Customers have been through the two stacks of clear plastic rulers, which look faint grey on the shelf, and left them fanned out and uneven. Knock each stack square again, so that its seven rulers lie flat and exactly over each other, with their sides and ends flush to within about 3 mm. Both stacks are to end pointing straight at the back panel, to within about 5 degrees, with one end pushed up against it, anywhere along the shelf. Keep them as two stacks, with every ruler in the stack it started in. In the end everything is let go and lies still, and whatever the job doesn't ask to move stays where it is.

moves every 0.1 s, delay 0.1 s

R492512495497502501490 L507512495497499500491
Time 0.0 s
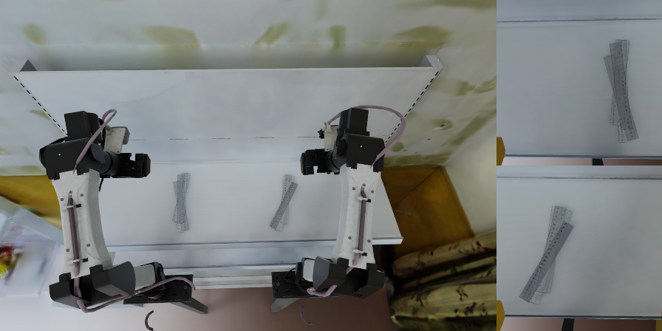C557 R555660352500590544600498506094 L416659348497589545600503502094

R484523489494505501490 L515524489493499499491
R479529485492507501495 L520529485492498499495
R479528485493510501500 L519527485494497500500
R481529486494511501500 L517527486495495501500
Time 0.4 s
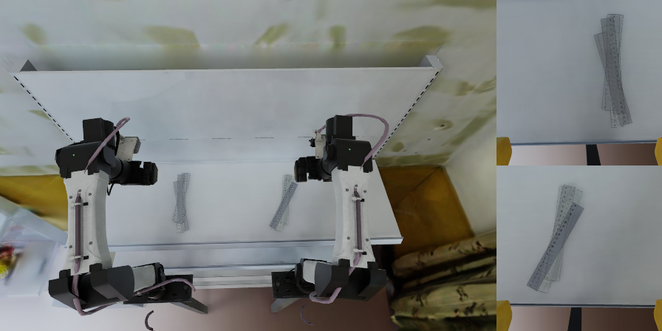C557 R549671348499594534600500504085 L423670344500594534600500500086

R483530486494512501500 L516528487494494501500
R484531487493512500500 L515529488494494501500
R484532488493512500500 L513530489494494501500
R485532489494512500500 L513530489495494501500
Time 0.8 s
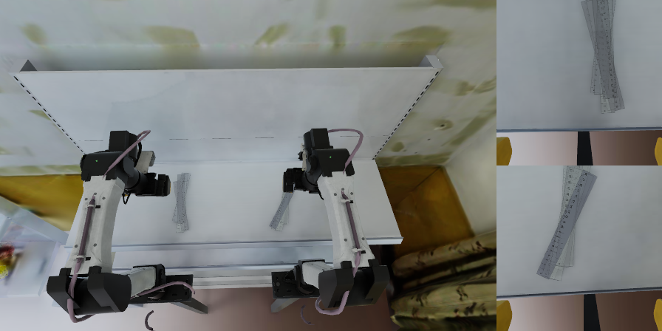C557 R542683343500597524600501496085 L429682339500597522600500501086

R486533489494512501500 L512531490495494501500
R487534489494512501500 L512532490495494501500
R487534489494511501500 L511532491494495500500
R487536490493511501500 L511533492494495500500
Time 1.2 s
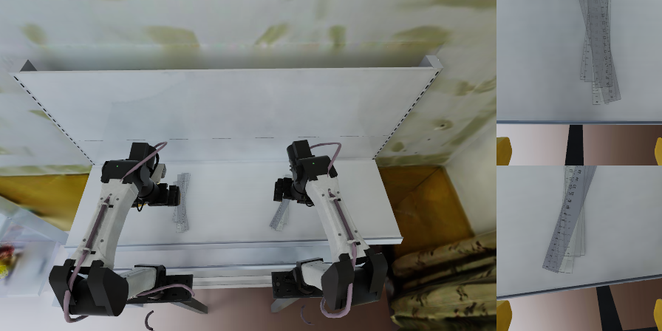C557 R537695339501599515599501487085 L434695335500599513600500504086

R487537491493510500500 L510535493494495500500
R488536492492510500500 L510535494493496500500
R491526494494508500500 L507525496495496500500
R493521495496507501500 L507520498497497500500
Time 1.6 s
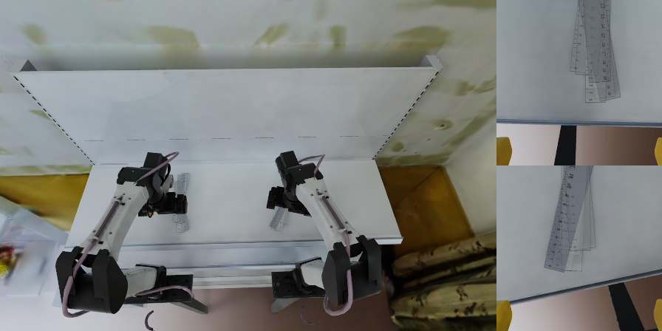C557 R534707336503600506598499478085 L436706332500600504600500506086

R493519496497505501500 L507517499498497500500
R493520496496504502500 L507518498497498500500
R493518496496503502500 L506516498497498500500
R493514496497503502500 L505513499
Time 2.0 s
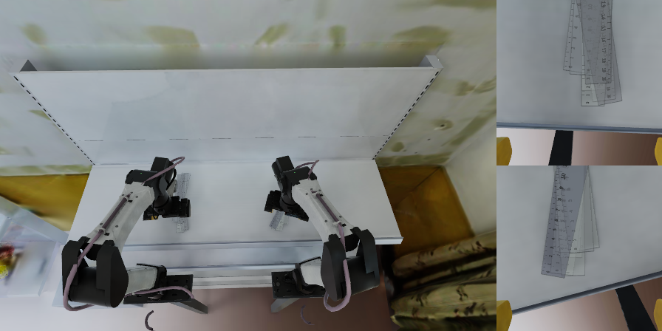C557 R533713335503600503596498474085 L438712331499600500600501508086

R493511497497502502500 L505510500499498499500
R493510498497502501500 L505508500
R493510498497502501500 L505508500499498499500
R493510497498502502500 L505509500
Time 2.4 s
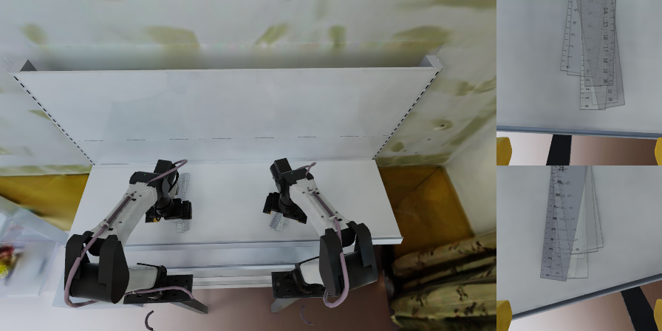C557 R532716334503600500596497472085 L438715331499600498600501508086

R494510497498502502500 L505509500499499499500
R495507497 L505505501
R495504498 L505502501
R496502499 L505500502
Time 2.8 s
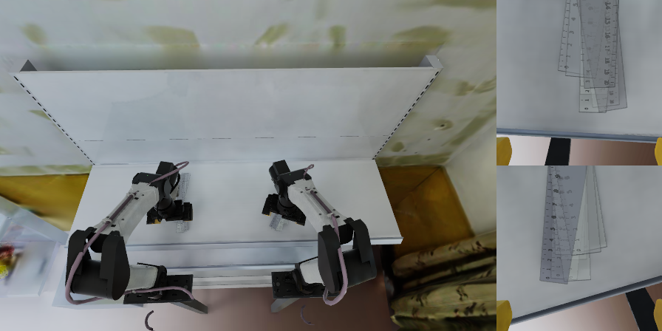C557 R531718334502600499595497470085 L438717330499600496600501509086

R496502499 L505500502
R496502500 L504500502
R496502500 L504500502
R496502500 L504500502
R496502500 L504500502
R496502500 L504500502
R497501499 L503500502
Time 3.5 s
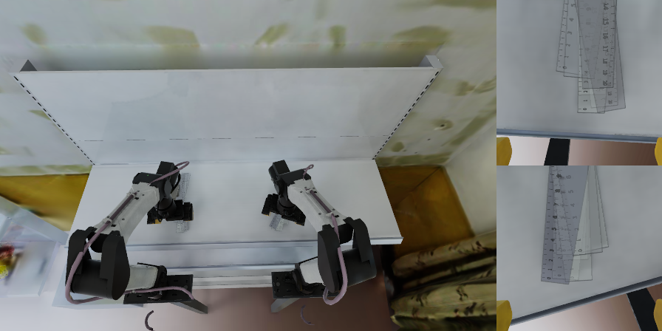C557 R531718334502600499595498470085 L439717331500600497600501509086

R498501499 L502500501
hold
hold
hold
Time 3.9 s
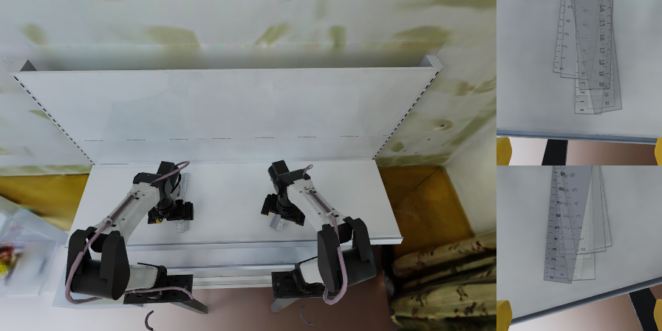C557 R530718334501600498595498470085 L439717331500600497600500509086

R500503501 L501502503
R501505503 L501504505
R501505503 L500505504
R502505503 L500505504
R503505504 L500505505
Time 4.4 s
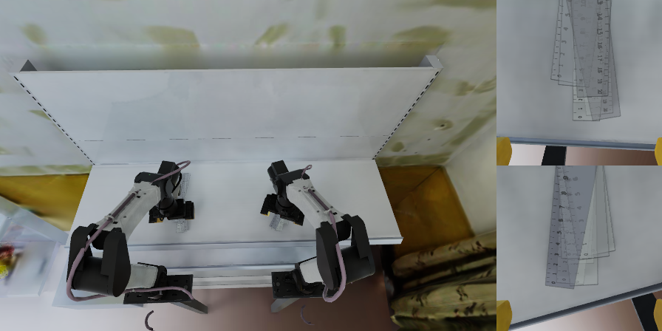C557 R530720335501600499595499470085 L440719333500600498600500509086

R503505503 L500505504
R503506503 L499505505
R503506504 L499506505
R504505504 L499505505
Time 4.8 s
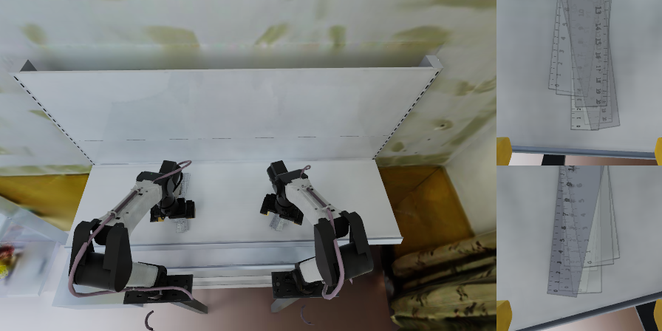C557 R530722336501600499595499470085 L440721334500600498600500509086

R505505504 L499505504
R505506504 L499506505
R505506503 L499506505
R505506503 L498506504
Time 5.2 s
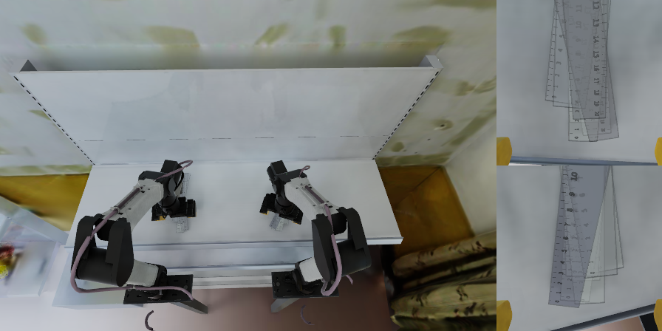C557 R530724337501600498595499470085 L440723336500600498600500509086

R505506504 L498506504
R505506504 L498506503
R506506503 L498507503
R506507503 L497507503
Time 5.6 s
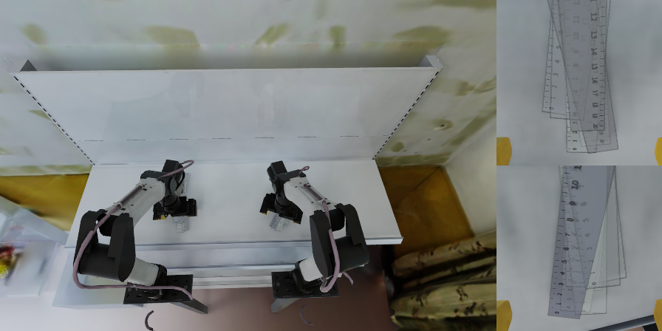C557 R530726338501600499595499470085 L440724337500600498600500509086

R505506503 L497507503
R505506502 L498507502
R505507502 L498508502
R505506502 L497507502
